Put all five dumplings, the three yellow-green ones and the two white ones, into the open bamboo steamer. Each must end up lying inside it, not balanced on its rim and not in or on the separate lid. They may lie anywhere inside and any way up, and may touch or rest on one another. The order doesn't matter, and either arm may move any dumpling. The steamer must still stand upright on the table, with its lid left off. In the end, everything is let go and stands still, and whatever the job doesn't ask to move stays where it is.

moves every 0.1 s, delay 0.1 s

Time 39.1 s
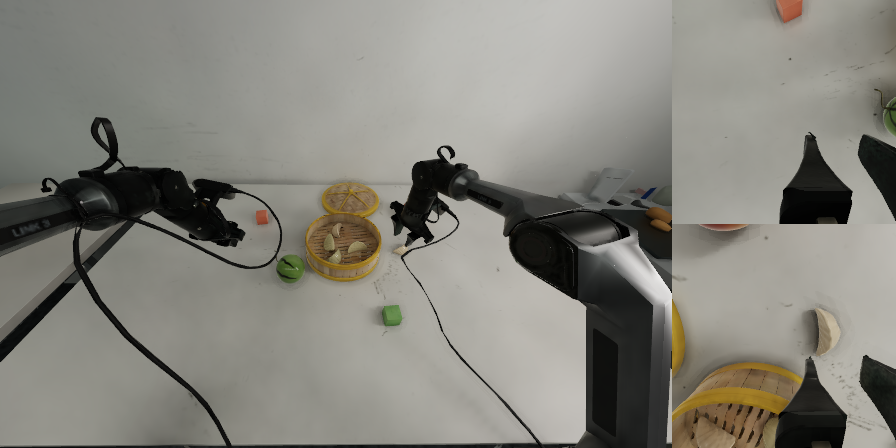C543 R551618364497599511550511414040 L438600342502591541597508478038

hold
hold
R504510503497498499521
R509521505495497498521
R510530505494497497510
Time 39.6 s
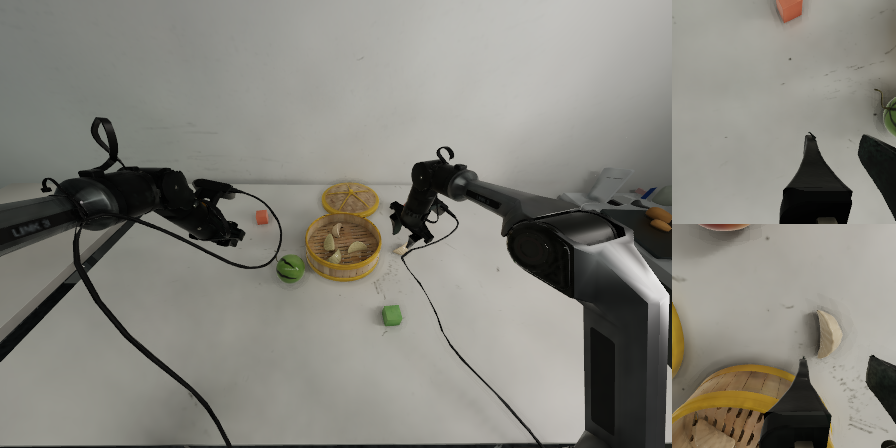C543 R551621365497599510552510415060 L438600342502591541597508478038

R509533502494497498500
R505526500495498498500
R502518501
R500508501
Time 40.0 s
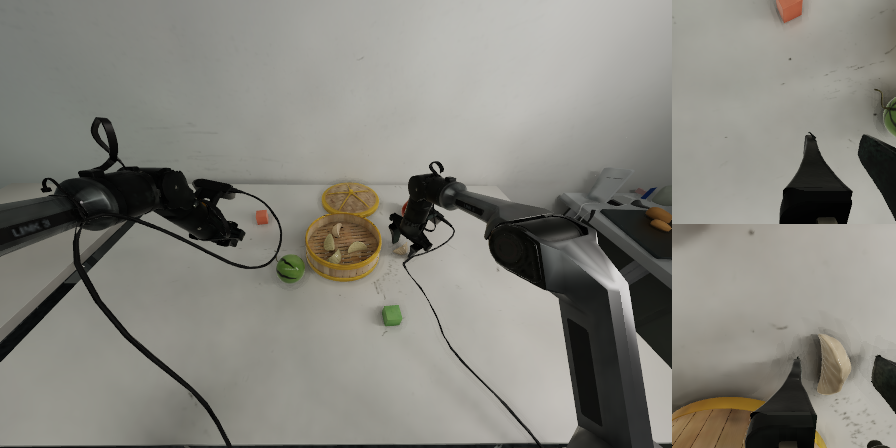C543 R554631365499600503554503416060 L438600342502591541597508478038

R499501502
R499498502
R499498502
R499498502
R499498502
hold
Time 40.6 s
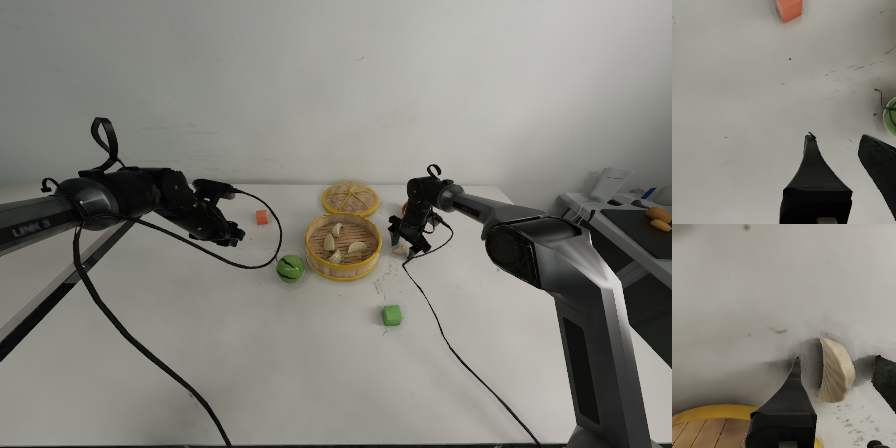C543 R554632365499600503554503416060 L438600342502591541597508478038

hold
hold
hold
R500501499500500500460
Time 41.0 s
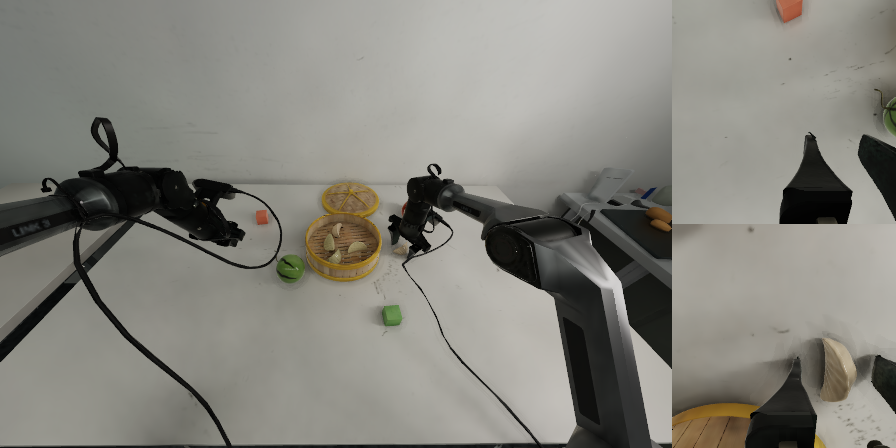C543 R553632365499600504554504416060 L438600342502591541597508478038

R500501499500500500460
R500501499500500500460
R500501499500500500474
R501501499500500500485
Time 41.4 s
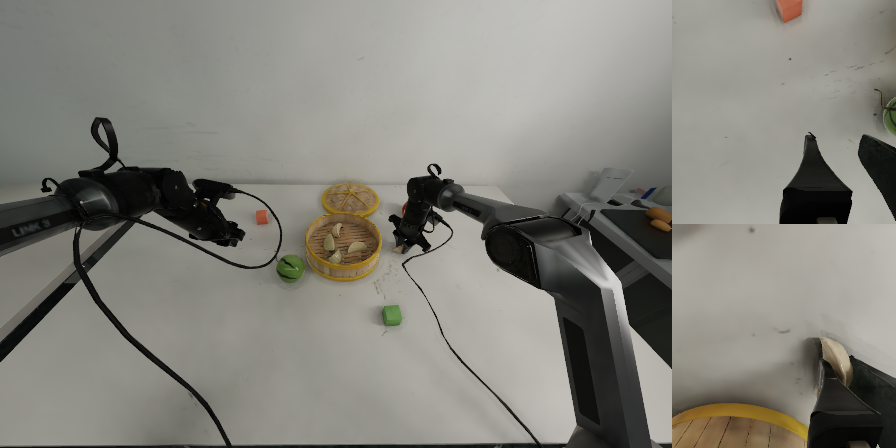C543 R553632366499600504554504416017 L438600342502591541597508478038

R501500499500500500485
R500500499499500500485
hold
hold
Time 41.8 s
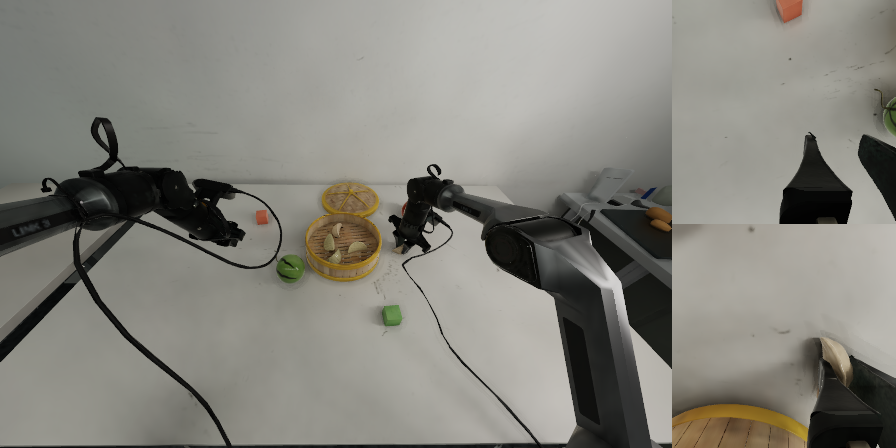C543 R553631366499600505554505416017 L438600342502591541597508478038

R499487501502499500490
R498475501504498501490
R489456503508492501490
R481441504511485502490
R468442506513475501490
R458448509515468499490
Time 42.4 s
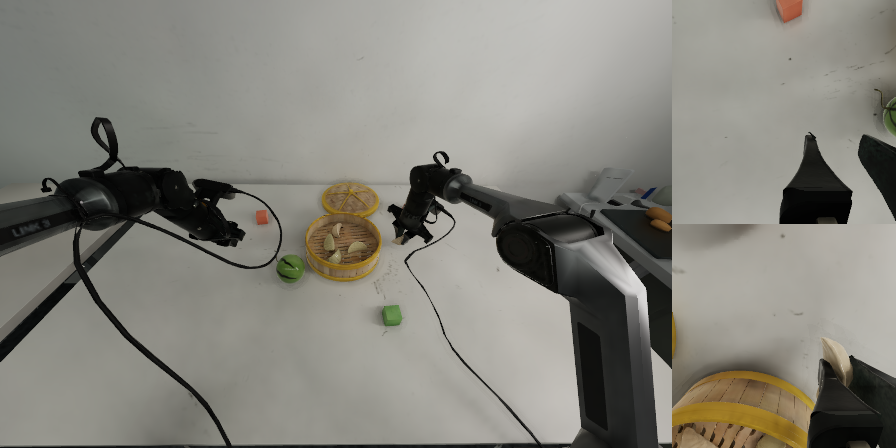C543 R547616368495599516568515428017 L438600342502591541597508478038

R451463510514462498490
R448475510513460496490
R451490510512461495490
R452504509510462494490
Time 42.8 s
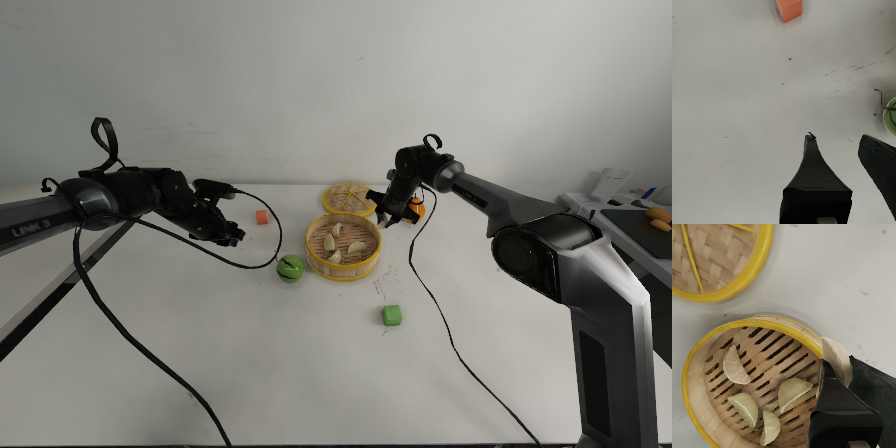C543 R532608370489596525590520462017 L438600342502591541597508478038

R459518509508468494490
R465524509507473494490
R475526508504481496490
R483526507502487497490
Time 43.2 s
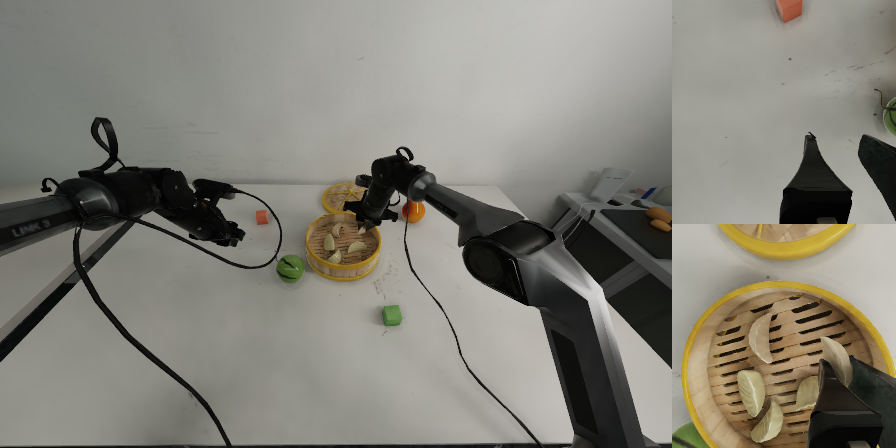C543 R520616372486596526599516494017 L438600342502591541597508478038

R490520506501492498490
R494515505501496499490
R496506505
R497500505
